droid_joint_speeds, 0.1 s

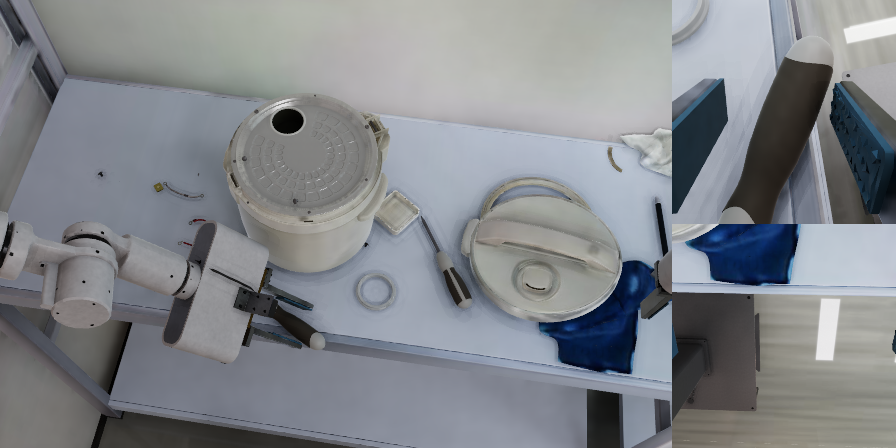R joints -48 58 79 -101 47 131 20, 417 -412 211, 3 2 -100, 3 -100 -2, 94. L joints 5 81 -145 88 80 10 33, 398 50 30, 6 -70 -71, -97 12 -20, 46. Camera 65 -57 983, 46 7 -88, 16 -99 0

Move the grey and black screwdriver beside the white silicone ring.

[0.00, 0.00, 0.00, 0.00, 0.00, 0.00, 0.00, 0.00, 0.03, 0.03, 0.03, -0.06, -0.10, -0.03, 0.11, 0.50]
